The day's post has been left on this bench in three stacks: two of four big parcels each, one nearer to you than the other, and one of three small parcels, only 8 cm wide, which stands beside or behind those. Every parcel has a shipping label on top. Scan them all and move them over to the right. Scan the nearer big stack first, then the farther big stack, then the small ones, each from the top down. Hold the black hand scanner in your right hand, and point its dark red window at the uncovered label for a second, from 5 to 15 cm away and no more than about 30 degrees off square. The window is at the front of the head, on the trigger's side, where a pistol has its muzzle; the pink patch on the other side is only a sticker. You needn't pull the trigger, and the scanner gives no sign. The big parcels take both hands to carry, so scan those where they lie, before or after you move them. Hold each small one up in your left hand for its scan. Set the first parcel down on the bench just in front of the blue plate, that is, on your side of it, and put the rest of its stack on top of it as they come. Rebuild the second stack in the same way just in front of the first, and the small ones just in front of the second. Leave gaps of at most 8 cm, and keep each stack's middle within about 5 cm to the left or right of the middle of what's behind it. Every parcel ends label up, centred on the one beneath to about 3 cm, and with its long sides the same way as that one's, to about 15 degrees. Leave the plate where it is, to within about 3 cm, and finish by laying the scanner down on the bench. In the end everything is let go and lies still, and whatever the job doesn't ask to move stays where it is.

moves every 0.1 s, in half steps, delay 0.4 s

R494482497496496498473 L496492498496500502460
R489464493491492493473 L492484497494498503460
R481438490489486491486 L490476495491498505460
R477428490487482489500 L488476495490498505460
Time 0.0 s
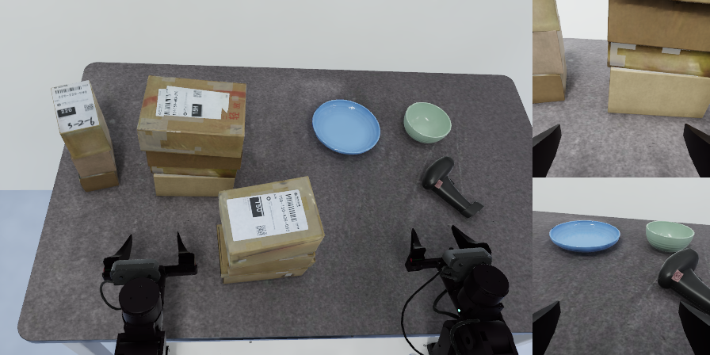C556 R614696350491522597599494510090 L464696339494521598600495507090

R483450490489486493500 L490484495490500503460
R481452490487484493500 L490480495490500503473
R477444488485482491500 L488474495486500505492
R481448490491484491500 L492476495490500503500
R477448488489480491500 L489472493486502503500
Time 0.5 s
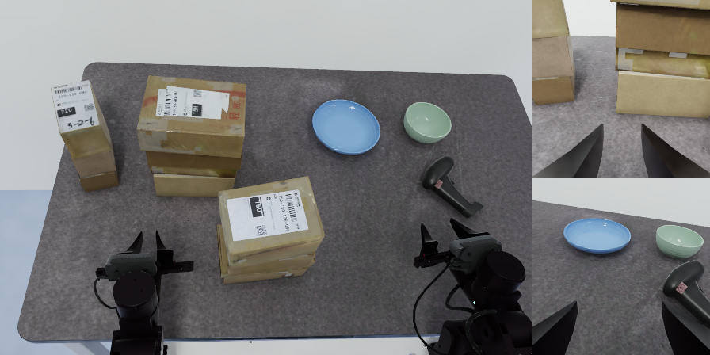C556 R611685348485530594598489519064 L462692338492526596600498509018

R471438485483476488500 L483462490480502504500
R465422485485470489500 L483450490478504504500
R463428483483468488500 L487452489476504502500
R459434482483464488500 L489454489476506500500
R455434482485462487500 L489454489478508500500
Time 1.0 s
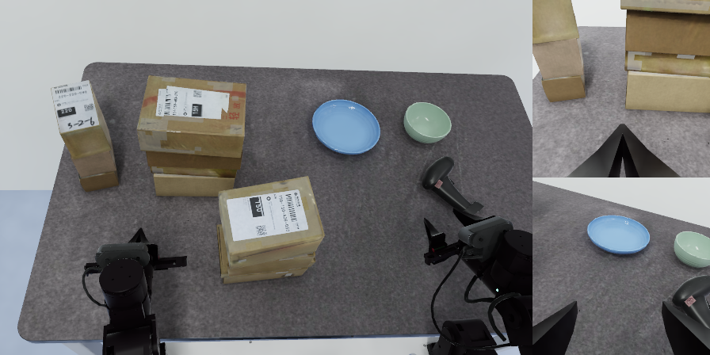C556 R606674347476540588594486531064 L459687337490534593599500510000

R453440484489458489500 L493454489478510496500
R453446484489458491500 L497452490480514494500
R449454483491456491500 L501452488482518494500
R449460485495454491500 L507454489483520492500
R449468487497454494500 L517454489487526491500
